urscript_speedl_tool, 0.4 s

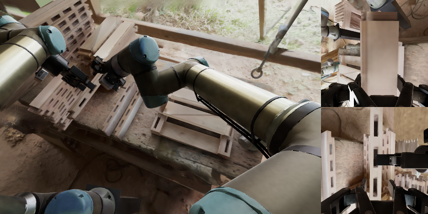R -280 464 432, -73 61 30, -57 -79 23, 50. L -336 493 397, 57 79 -24, -73 62 30, 74. Camera 763, -6 86 51, 100 7 0

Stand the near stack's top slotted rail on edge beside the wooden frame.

speedl(in_tool([-0.003, -0.005, 0.053, 0.01, 0.01, 0.02]), a=5) # right
rq_move(227) # right
speedl(in_tool([0.000, 0.000, 0.000, 0.00, 0.00, 0.00]), a=5) # left
rq_move(157) # left
